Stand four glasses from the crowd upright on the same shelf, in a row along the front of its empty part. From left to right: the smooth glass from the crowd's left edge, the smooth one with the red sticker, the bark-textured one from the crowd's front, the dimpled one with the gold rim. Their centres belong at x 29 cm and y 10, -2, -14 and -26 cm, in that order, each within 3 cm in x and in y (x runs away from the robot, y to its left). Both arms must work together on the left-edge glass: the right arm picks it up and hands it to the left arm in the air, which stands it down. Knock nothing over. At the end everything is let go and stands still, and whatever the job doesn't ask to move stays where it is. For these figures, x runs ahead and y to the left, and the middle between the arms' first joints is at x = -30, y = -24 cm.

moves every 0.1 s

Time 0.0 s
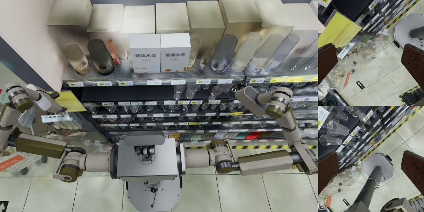C562 R603699364493594532574527438084 L366706370499596528574519436084

R498504501496501503500 L504504502499498501500
R496509502492503506500 L509507505499497502500
R495510502492504507500 L510508506500497502500
R495510502492503506500 L510508506500497503500
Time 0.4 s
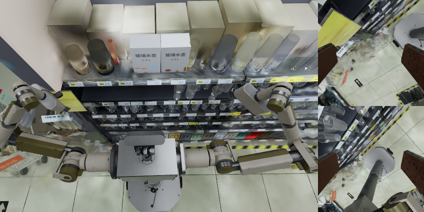C562 R601702365487596524569526433084 L369709372496596526577519439084

R495510502491503506500 L510508507499497503500
R495509502491504507500 L510508507499497503500
R496509502492504507500 L509507507500497503500
R496510502491504506500 L510507507500497503500
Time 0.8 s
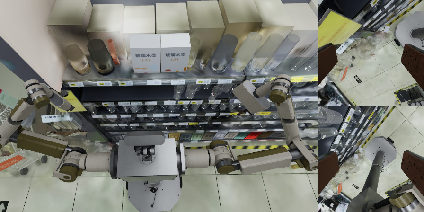C562 R598705366478597512563524426084 L372713375491597524579521443084

R495510502491503506500 L510508506500497503500
R495510502492503507500 L510508507500497504500
R496509502492504506500 L510507507500497504500
R496509502491504506500 L510507507500497503500
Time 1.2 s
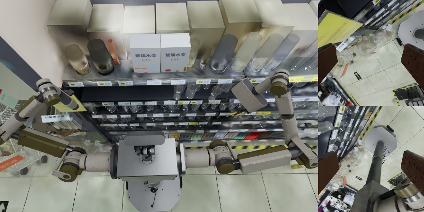C562 R596709367470595502557520420084 L376716378485596522581524447084

R495509502491504507500 L510508507500497503500
R495510501491504507500 L510508507500497504500
R495510501491503506500 L510507507500497504500
R495509502491503506500 L510508507501497504500
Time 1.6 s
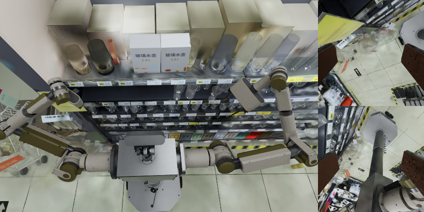C562 R594712368460591492551514415084 L379719381479596520582528451084

R495509502491504506500 L510508506501498503500
R496509501492504506500 L510508506500498503500
R496509501492503506500 L510508507501497504500
R495509502491503506500 L511509506501498504500
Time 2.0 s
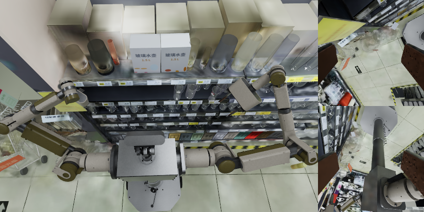C562 R591715369452586483545508411084 L383723383474594519583532455084

R495509502491504506500 L510509506501498503500
R495509501491504506500 L510508506501497503500
R495509501491504507500 L511508505501498503500
R496509502491503507500 L510509505501498503500
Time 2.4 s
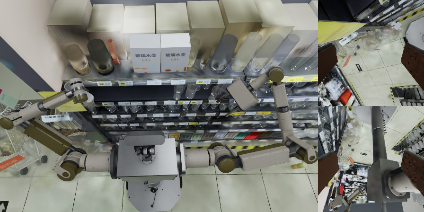C562 R589718370443578476540500408084 L386727386469593519584536459084

R496509502491503506500 L510509506501497503500
R495510501491504506500 L510509506502498504500
R495509501491504506500 L510509505502498504500
R495509502491503506500 L510509505502498503500
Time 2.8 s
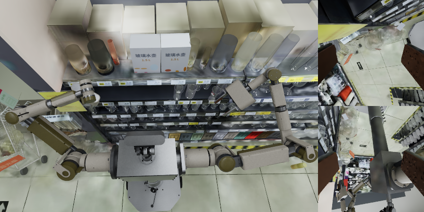C562 R586721371434569469535492407084 L390731388463591519583541463084

R495509502491503506500 L510509505502498503500
R495508501491504506500 L510510505502498503500
R495508501491504506500 L510510505502498503500
R496509501491503506500 L510510504502498502500
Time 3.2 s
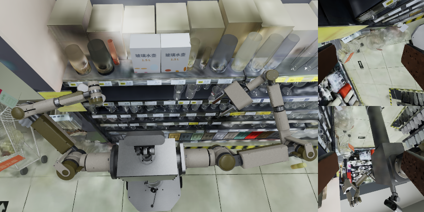C562 R584724372427559465531483407084 L393735391459589519583546468084

R496509501491503506500 L510510504502498502500
R495508502491503506500 L510509505502498503500
R495508502491503506500 L510510505503499503500
R496508501491504506500 L510510504503499502500
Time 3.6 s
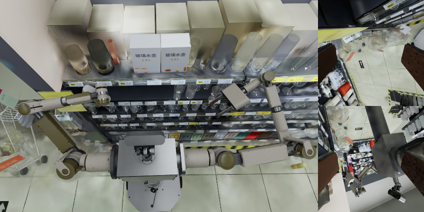C562 R581727373420547462529474408084 L396739393454587520582550472084

R496508501490504506500 L510509504503498502500
R495508502490503506500 L510510505503498503500
R495508502491503505500 L510510505503499502500
R496509502491503505500 L510510505503499502500
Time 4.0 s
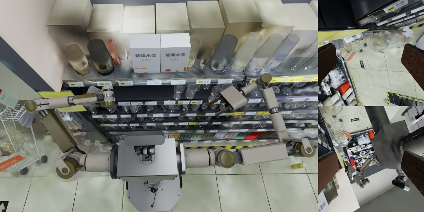C562 R579730374415535461526464411084 L400743395450584522581554477084

R496509502491503506500 L510510504504499502500
R496508502491503506500 L510510504504499502500
R496508502490503506500 L509510505504499502500
R495508502490503506500 L511510505504499501500
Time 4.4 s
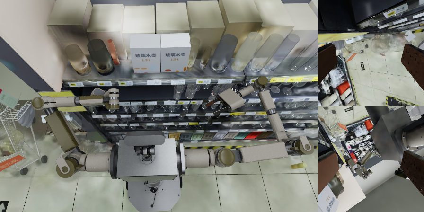C562 R577733376411522461526454415084 L403748397447581525580557483084

R495508502491503505500 L510510505504499501500
R496508502491503505500 L510510505504499501500
R496508502490503506500 L510510505504500501500
R495508503490503506500 L510509505505500501500
